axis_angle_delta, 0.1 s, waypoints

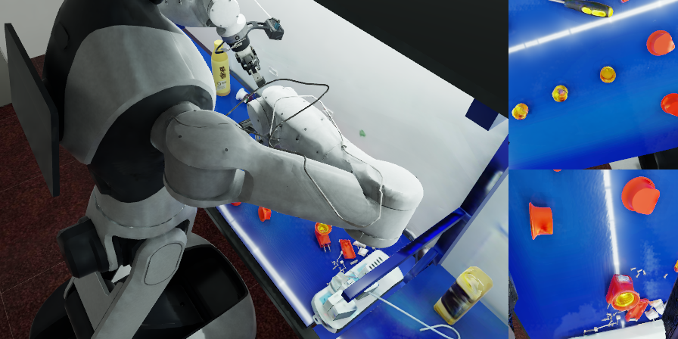R 269 -103 150, 16 12 -98, 98 -13 14, 99. L 391 176 240, 37 -11 -92, -28 -96 0, 120. Camera -170 -635 941, 37 54 -75, 82 -57 0

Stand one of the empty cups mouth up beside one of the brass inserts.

right position: -2.2 -0.4 -1.9; rotation: -0.32 -0.03 0.95 10.0; gripper: 9.0
left position: 0.0 -0.1 0.0; rotation: -0.76 0.30 0.58 0.3
